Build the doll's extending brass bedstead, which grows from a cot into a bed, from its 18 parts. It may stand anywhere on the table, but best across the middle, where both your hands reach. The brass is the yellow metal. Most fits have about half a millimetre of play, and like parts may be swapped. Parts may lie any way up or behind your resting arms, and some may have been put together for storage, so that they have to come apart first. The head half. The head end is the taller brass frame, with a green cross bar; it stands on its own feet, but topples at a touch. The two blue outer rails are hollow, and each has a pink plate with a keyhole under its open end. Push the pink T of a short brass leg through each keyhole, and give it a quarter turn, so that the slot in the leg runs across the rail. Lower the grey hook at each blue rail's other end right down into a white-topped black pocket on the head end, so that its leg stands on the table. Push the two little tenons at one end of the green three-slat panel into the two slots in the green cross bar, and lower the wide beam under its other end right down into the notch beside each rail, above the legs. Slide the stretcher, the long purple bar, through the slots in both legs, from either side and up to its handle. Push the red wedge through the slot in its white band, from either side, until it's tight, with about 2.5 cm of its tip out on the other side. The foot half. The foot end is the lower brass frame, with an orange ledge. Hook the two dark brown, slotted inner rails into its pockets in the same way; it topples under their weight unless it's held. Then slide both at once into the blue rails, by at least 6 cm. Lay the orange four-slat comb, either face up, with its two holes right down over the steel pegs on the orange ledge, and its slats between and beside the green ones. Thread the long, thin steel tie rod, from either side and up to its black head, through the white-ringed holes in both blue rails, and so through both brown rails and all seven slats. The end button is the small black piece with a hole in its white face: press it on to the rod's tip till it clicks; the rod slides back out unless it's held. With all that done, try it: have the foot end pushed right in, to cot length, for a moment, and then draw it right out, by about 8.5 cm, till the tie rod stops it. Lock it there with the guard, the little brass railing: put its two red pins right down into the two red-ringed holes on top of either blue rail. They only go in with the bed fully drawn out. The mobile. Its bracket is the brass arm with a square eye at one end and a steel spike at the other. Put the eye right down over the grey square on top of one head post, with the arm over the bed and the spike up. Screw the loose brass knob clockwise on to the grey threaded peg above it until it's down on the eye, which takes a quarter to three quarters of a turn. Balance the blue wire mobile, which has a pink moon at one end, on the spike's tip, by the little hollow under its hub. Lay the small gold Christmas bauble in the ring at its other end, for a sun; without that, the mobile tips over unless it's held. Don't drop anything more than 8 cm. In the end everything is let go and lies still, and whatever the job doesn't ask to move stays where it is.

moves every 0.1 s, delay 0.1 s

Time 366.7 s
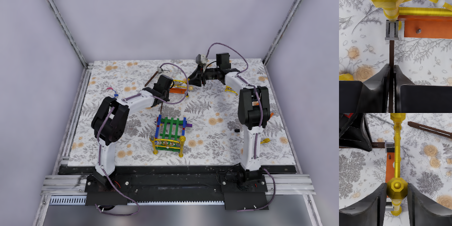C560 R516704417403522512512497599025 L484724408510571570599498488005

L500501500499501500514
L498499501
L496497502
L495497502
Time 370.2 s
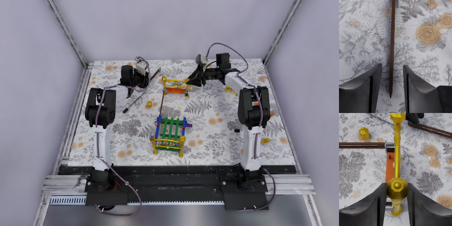C560 R516704417403522512512497599025 L460727441554542573581499441027

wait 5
L501503501
L504505503498500500500
L508508511
L510510515
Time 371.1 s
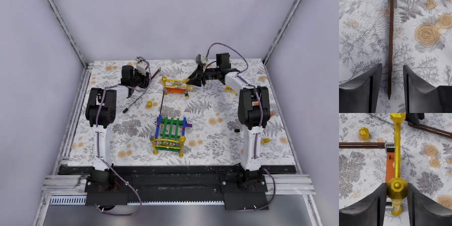C560 R516704417403522512512497599025 L462727444555541573580499440027

L509512515
L507513511497499500500
L505512508497498500500
L503509507497498500500
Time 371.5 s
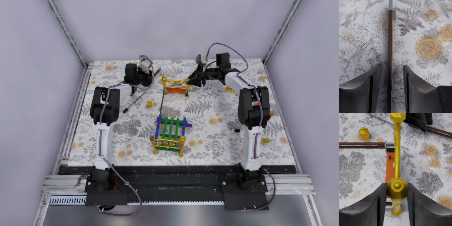C560 R516704417403522512512497599025 L465730448555541573580500439027

L503507507497498500500
L502506505497498500500
L502506504497498499500
L502507504497498499500
